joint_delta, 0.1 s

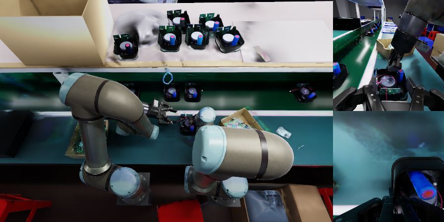R joints 84 -90 153 -174 -89 -5, 371 -129 35, 34 0 -94, 0 100 0, 4. L joints 73 -64 142 -201 -152 -125, 368 11 123, -2 -92 -40, -100 2 1, 65. Camera -126 37 1038, 50 2 -86, 2 -100 -2

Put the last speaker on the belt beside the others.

R496453488557501496496 L500500500500500500499
